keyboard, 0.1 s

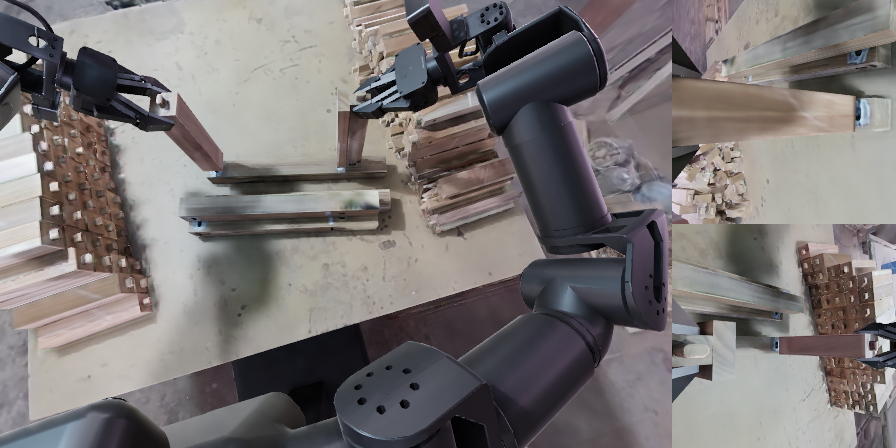R 52 444 335, -81 59 -3, -4 0 100, 22. L -292 445 320, 72 70 4, -5 0 100, 45. Camera 725, 1 97 25, 100 -1 0

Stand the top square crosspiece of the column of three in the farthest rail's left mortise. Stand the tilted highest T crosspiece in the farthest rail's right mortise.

R> x22 L> f1 x45
